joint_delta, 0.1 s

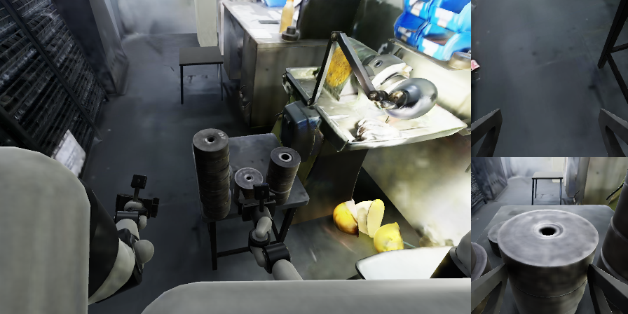R joints 24 -3 -14 -86 -14 -15 3, 543 -33 104, 97 17 -14, 17 -98 0, 70. L joints -12 4 26 -41 -23 -1 -15, 577 361 -1, 75 10 -66, -2 -98 -18, 89. Torso joints 553. Base. Camera 64 58 723, 72 -5 -69, -3 -100 4

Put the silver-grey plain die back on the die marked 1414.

R527509499464500480497519 B500500500
